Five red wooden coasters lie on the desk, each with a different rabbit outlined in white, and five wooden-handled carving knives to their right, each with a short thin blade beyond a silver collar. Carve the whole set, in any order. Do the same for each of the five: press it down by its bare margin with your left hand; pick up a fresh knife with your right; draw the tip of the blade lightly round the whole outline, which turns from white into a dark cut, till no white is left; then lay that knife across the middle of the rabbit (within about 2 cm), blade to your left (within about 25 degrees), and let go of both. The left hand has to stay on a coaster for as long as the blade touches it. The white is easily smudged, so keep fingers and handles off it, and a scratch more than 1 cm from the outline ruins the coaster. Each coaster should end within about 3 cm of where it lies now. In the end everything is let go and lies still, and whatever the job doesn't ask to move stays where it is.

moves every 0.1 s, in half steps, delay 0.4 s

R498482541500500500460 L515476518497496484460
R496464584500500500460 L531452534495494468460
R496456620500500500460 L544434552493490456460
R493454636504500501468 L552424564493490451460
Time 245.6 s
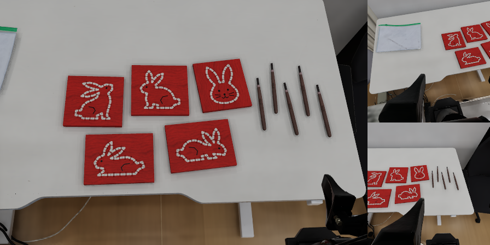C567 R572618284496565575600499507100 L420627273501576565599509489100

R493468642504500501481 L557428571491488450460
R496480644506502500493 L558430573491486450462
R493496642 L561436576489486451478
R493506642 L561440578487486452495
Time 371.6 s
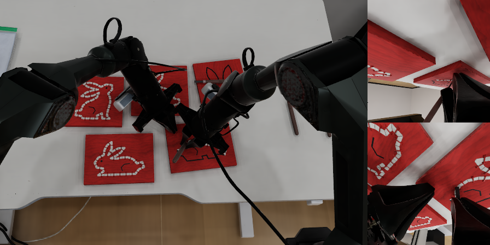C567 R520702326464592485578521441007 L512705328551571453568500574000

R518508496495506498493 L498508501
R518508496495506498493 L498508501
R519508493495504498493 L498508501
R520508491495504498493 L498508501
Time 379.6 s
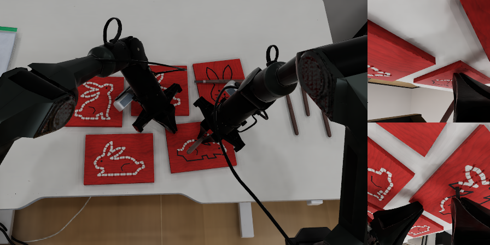C567 R530703329464593488570518431007 L512705328551571453568500574000

R515506469490502497493 L498508501
R513508470490500497493 L498508501
R510508475491500499493 L498508501
R508506476493500498493 L498508501
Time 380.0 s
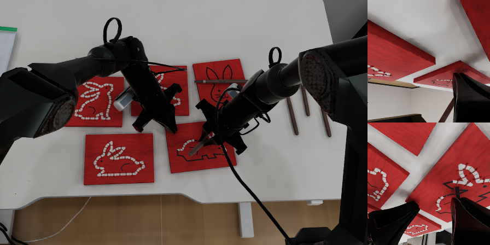C567 R531703328464592487569517430007 L512705328551571453568500574000

R507506478493500498493 L498508501
R504486482498498501493 L498508501
R502468482501498502493 L498508501
R494466496505498502493 L498508501
R484470521510496503493 L498508501
R476480534510496505493 L498508501
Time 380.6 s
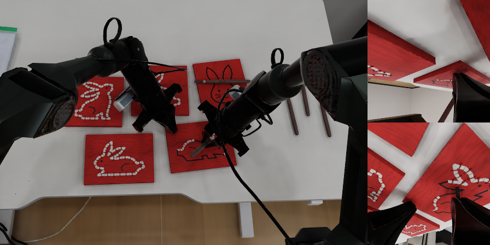C567 R533703326464592486569516429007 L512705328551571453568500574000

R475486536510496505493 L498508501
R473488537510496505493 L500508500
R476490528508496504493 L498508501
R478496521505496502493 L498508501
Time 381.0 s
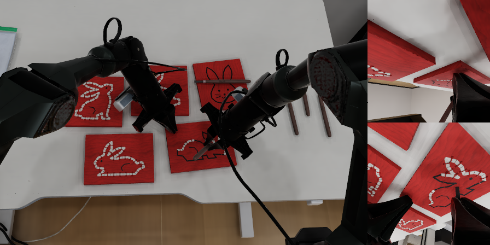C567 R533700325464592486569516429007 L512705328551571453568500574000

R480504516 L498508501
R482508515 L498508501
R484510514 L498508501
R485506512 L498508501
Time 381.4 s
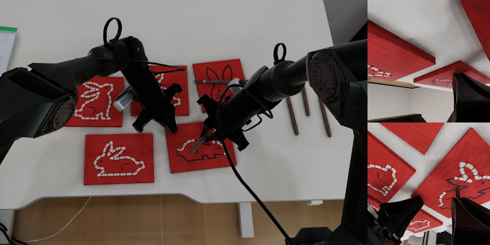C567 R531699330463592490569520431007 L512705328551571453568500574000

R488504508 L498508501
R489504506 L498508501
R489502506 L498508501
R489500506 L498508501
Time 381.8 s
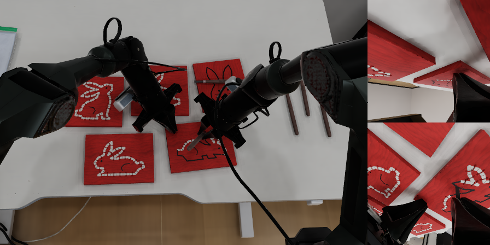C567 R530700331463592490570521431007 L512705328551571453568500574000

R489498506 L498508501
R490496508 L498508501
R489496506 L498508501
R487496507 L498508501
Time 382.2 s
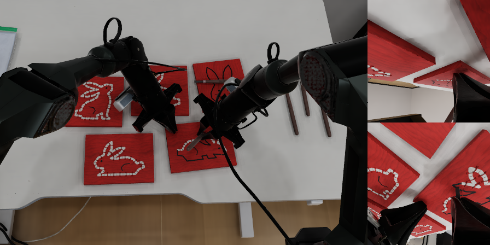C567 R530702331463593490570520431007 L512705328551571453568500574000

R489498506 L498508501
R492498503 L498508501
L498508501
L498508501
L498508501
L498508501
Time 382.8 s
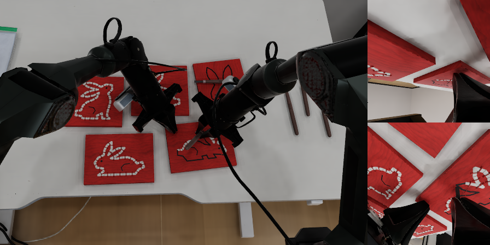C567 R529701332463592491570521432007 L512705328551571453568500574000

L498508501
R500508500498500501493 L498508501
R502514499496500501493 L498508501
R504516499 L498508501
R507514495494502500493 L498508501
R513508493494504500493 L498508501
R518508490493506498493 L498508501
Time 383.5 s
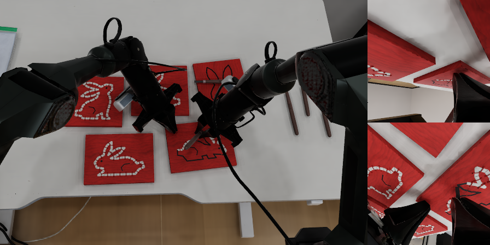C567 R528702332463592490570521432007 L512705328551571453568500574000

R521508488495506498493 L498508501
R523508486494506496493 L498508501
R524508479492506496493 L498508501
R524508477492506496493 L498508501
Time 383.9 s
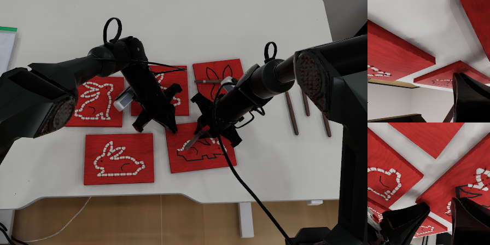C567 R528703332462592489570521432007 L512705328551571453568500574000

R525508474492504496493 L498508501
R524508472492504494493 L498508501
R527508474492504494493 L498508501
R527508475492506494493 L498508501
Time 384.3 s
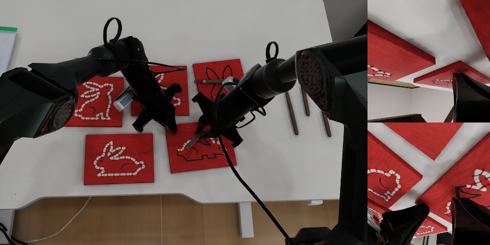C567 R529703332462592489569521431007 L512705328551571453568500574000

R529508473492504494493 L500508500
R528508471492504494493 L498508501
R527508469492504494493 L498508501
R527508467490504495493 L498508501
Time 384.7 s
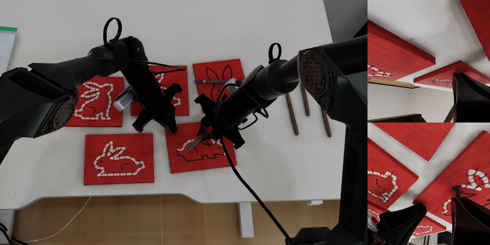C567 R530703331462592489568520430007 L512705328551571453568500574000

R524508466490502495493 L498508501
R522508467492502494493 L500508500
R518508468492502496493 L498508501
R518508472492502496493 L498508501
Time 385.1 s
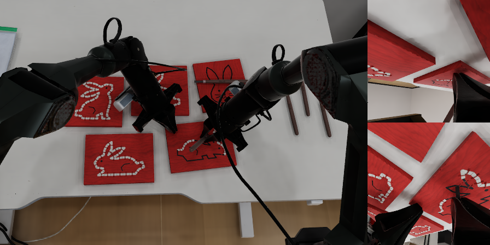C567 R532703330462592488568518428007 L512705328551571453567500574000

R515508478492502496493 L498508501
R516506479494502496493 L498508501
R515488482497502499493 L498508501
R512468487502500499493 L498508501
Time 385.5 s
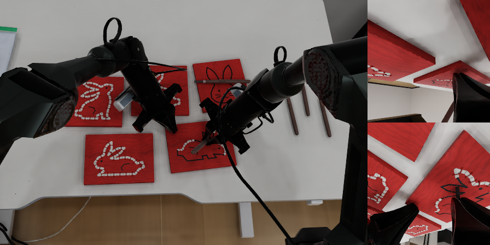C567 R533703328463592487567517428007 L512705328551571453567500574000

R510468505506502500493 L498508501
R506470528511504500493 L498508501
R506482547511506502493 L498508501
R508488559511508502493 L498508501
R506498559511508502493 L498508501
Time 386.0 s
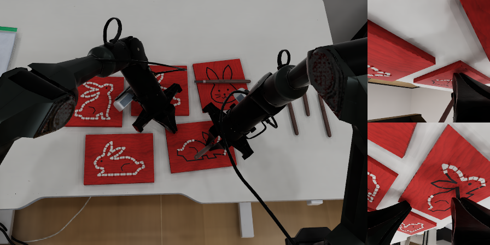C567 R535701325464592485567515427007 L512705328551571453567500574000

R505510549506506500493 L498508501
R504516528 L498508501
R502514518 L498508501
R502514512 L498508501
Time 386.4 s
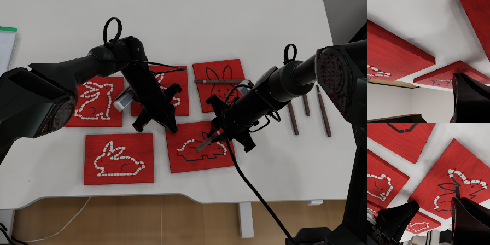C567 R536699330462592490565519427007 L512705328551571453567500574000

R502516512500502500493 L498508501
R501514508500500500493 L498508501
R498510507 L498508501
R495508498499498498493 L498508501
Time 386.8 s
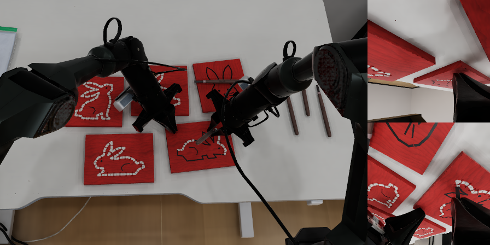C567 R536701333462592491564519426007 L512705328551571453567500574000

R494508489497496499493 L498508501
R493506487 L498508501
R492506484 L498508501
R491508480496496499493 L498508501
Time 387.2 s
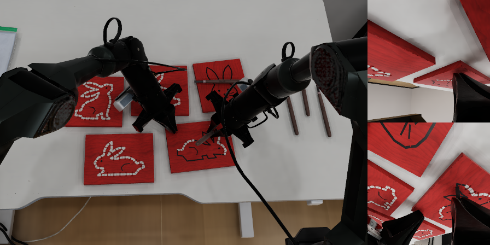C567 R536703333462592490564519426007 L512705328551571453567500574000

R490508478495494498493 L498508501
R491506474495494498493 L498508501
R489508470493494498493 L500508500
R490508465493494498493 L498508501
R490506465491494499493 L498508501
R492506465492494501493 L498508501
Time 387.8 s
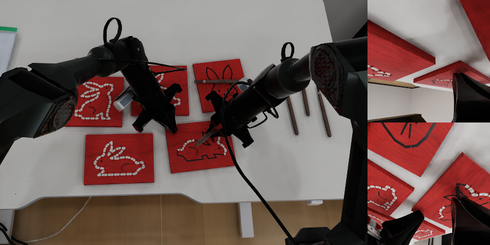C567 R536703333463592491565519426007 L512705328551571453567500574000

R492506467492496501493 L498508501
R493506468492496501493 L498508501
R494504472492498501493 L498508501
R498492477494498500493 L498508501
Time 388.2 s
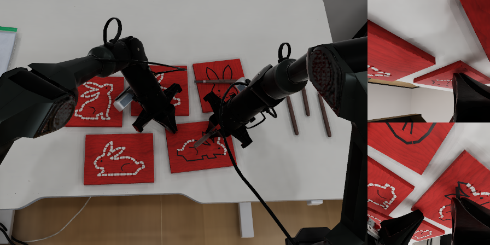C567 R535703333464593491566519427007 L512705328551571453567500574000

R500480481496500501493 L498508501
R500484483 L498508501
R497490492 L498508501
R497492503 L498508501
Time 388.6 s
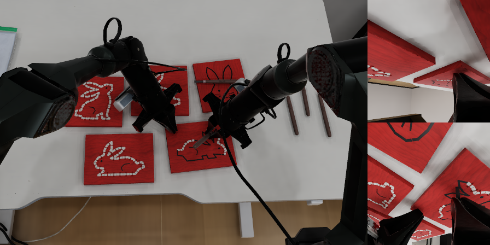C567 R535703332464593491566519427007 L512705328551571453567500574000

R495492504 L498508501
R496492501 L498508501
R495492504 L498508501
R497492503 L498508501
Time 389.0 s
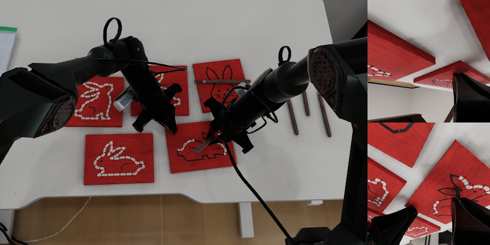C567 R535702329464592488566516427007 L512705328551571453567500574000

R497492503 L498508501
R496492501 L498508501
R496494501 L498508501
R498496501 L498508501
L498508501
L498508501
L498508501
L498508501
R499508498 L498508501
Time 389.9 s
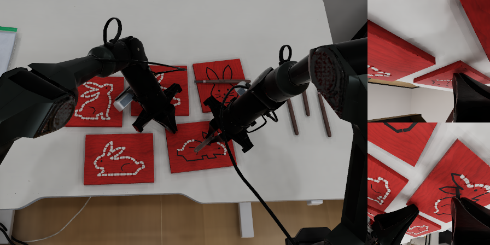C567 R535702329463592488566517427007 L512705328551571453567500574000

R497514497497498499493 L498508501
R497518492 L498508501
R500520489495498498493 L498508501
R501516485495498498493 L498508501
R502512480495498498493 L498508501
R503510478495498498493 L498508501
R504510475493498498493 L498508501
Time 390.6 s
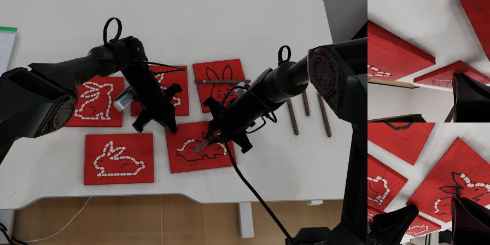C567 R535702329463592488566517427007 L512705328551571453567500574000

R503508480495498498493 L498508501
R503508480495498498493 L498508501
R504508482 L498508501
R504508486 L498508501
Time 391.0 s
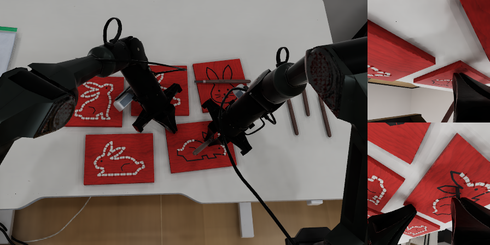C567 R534703328463592487567516427007 L512705328551571453567500574000

R505488490500500500493 L498508501
R504468494504500501493 L498508501
R505468509507502502493 L498508501
R502474531511504502493 L498508501
R504486547511506502493 L498508501
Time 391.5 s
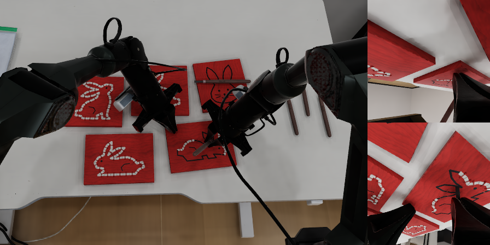C567 R534703327464592486567515427007 L512705328551571453567500574000

R508490559511508502493 L498508501
R507502563511508500493 L498508501
R505512557507506502493 L498508501
R504518537 L498508501
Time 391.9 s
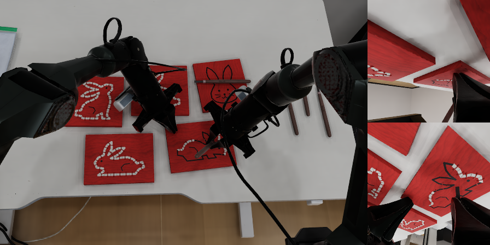C567 R535699325463592487567516427007 L512705328551571453567500574000

R504516522 L498508501
R503516514 L498508501
R501518515500500500493 L498508501
R503518514499502498493 L498508501
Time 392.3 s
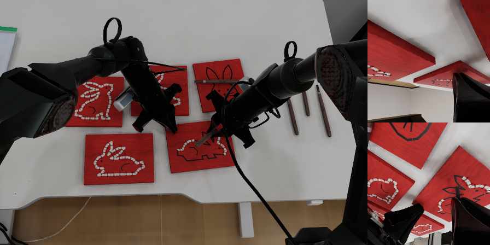C567 R536700332462592491564520426007 L512705328551571453567500574000

R504516511 L498508501
R507510502499502498493 L498508501
R511508496497502499493 L498508501
R514508493 L498508501
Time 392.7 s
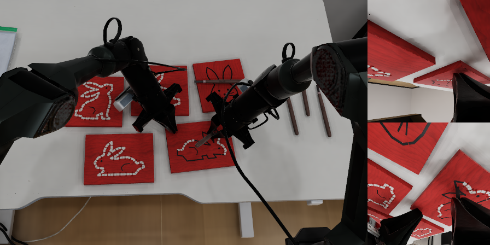C567 R536702332462592490564518426007 L512705328551571453567500574000

R515510488497504497493 L498508501
R513508489 L498508501
R512508485495502498493 L498508501
R511508483 L498508501
R509508482 L498508501
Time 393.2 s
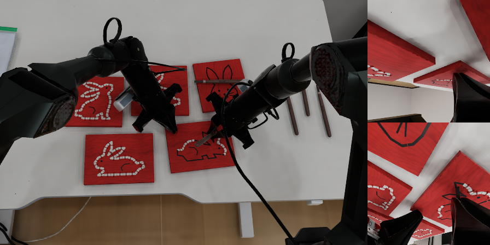C567 R536703332462592490564518425007 L512705328551571453567500574000

R507508478495498498493 L498508501
R508508480495498498493 L498508501
R505508479495498498493 L498508501
R507508476495498498493 L498508501
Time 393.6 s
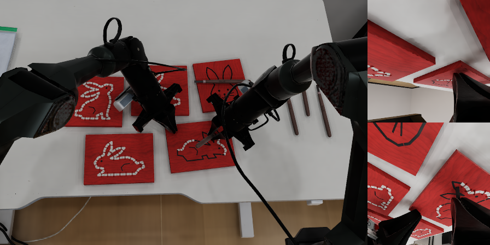C567 R537703331462592489563517425007 L512705328551571453567500574000

R504508475495498498493 L498508501
R501508474495496498493 L498508501
R501508474495496498493 L498508501
R500508477495496498493 L498508501
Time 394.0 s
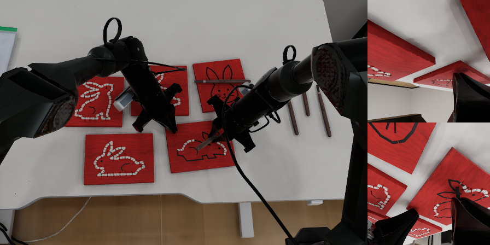C567 R537703330463592488564516424007 L512705328551571453567500574000

R502508480495496498493 L498508501
R502508482 L498508501
R504506486 L498508501
R502506489 L498508501
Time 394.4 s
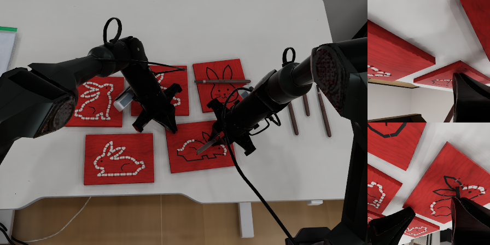C567 R537703328463592487564515425007 L512705328551571453567500574000

R504494492499500498493 L498508501
R505482496502500499493 L498508501
R504486499 L498508501
R501492508 L498508501
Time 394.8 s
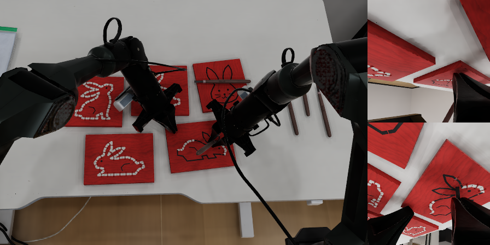C567 R537703327463592486565515425007 L512705328551571453567500574000

R500496513 L498508501
R500498513 L498508501
R500498511 L498508501
R500496511 L498508501
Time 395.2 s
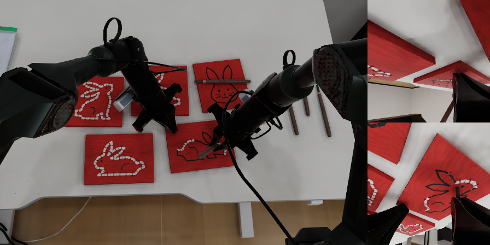C567 R537702325464592484565513425007 L512705328551571453567500574000

R500496513 L498508501
R500498513 L498508501
R500498511 L498508501
R500498511 L498508501
R499498509 L498508501
R499498509 L498508501
R498498507 L498508501
R499498504 L498508501
L498508501
L498508501
L498508501
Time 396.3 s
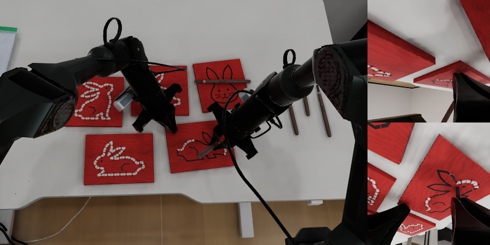C567 R537702325464592485565514426007 L512705328551571453567500574000

L498508501
R503508501 L498508501
R505516502497502499493 L498508501
R506520500 L498508501
R509522495495504498493 L498508501
R516516486493506498493 L498508501
R520512484493508498493 L498508501
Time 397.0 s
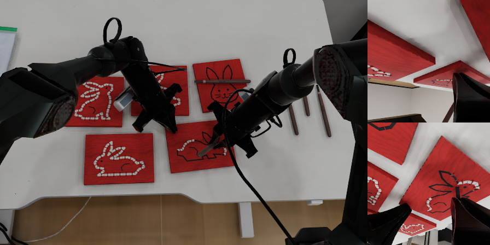C567 R537701326464592486566514426007 L512705328551571453567500574000

R521510482493508498493 L498508501
R520510478493506498493 L498508501
R519510476490506497493 L498508501
R520510474490504497493 L498508501
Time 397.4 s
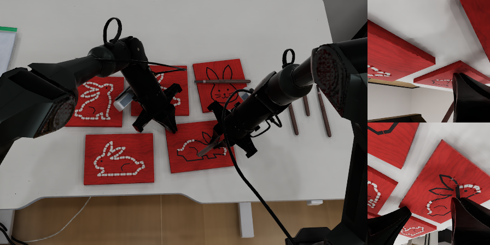C567 R538703327464592486565514425007 L512705328551571453567500574000

R519510470490504497493 L498508501
R517510464490502497493 L498508501
R516510462490502497493 L498508501
R517510464490502497493 L498508501
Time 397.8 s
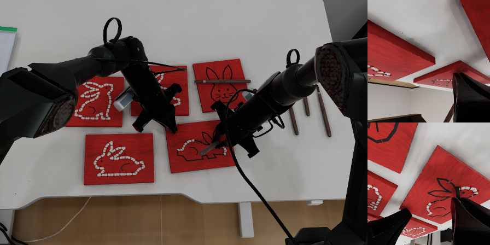C567 R539703327464592486563514423007 L512705328551571453567500574000

R513510464489502498493 L498508501
R508510463489500498493 L498508501
R506508462489500498493 L498508501
R506508456489498498493 L498508501
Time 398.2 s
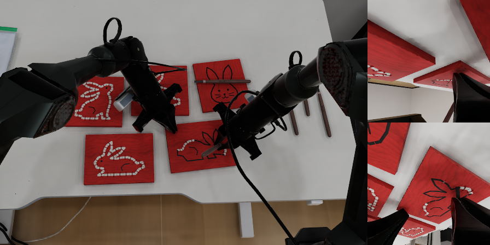C567 R540703325464592486562512423007 L512705328551571453567500574000

R505508454489498498493 L498508501
R504508456489496498493 L498508501
R502508463490498497493 L498508501
R503508465490498497493 L498508501
R503508467491498499493 L498508501
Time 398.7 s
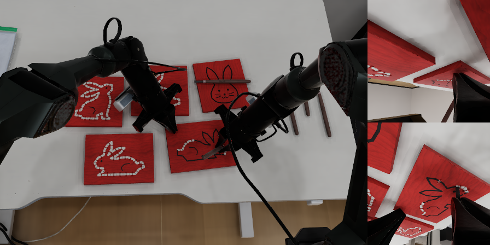C567 R541703323464592484562511422007 L512705328551571453567500574000

R502508470491498499493 L498508501
R503494473494498500493 L498508501
R503480478498500501493 L498508501
R478462480506490504493 L498508501
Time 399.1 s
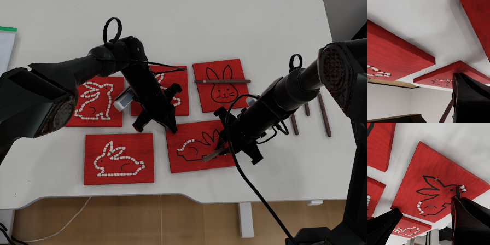C567 R541703322465592484563510423007 L512705328551571453567500574000

R449446488513482508493 L498508501
R431440490518474509493 L498508501
R425438491519472510493 L498508501
R426440488519472510493 L498508501
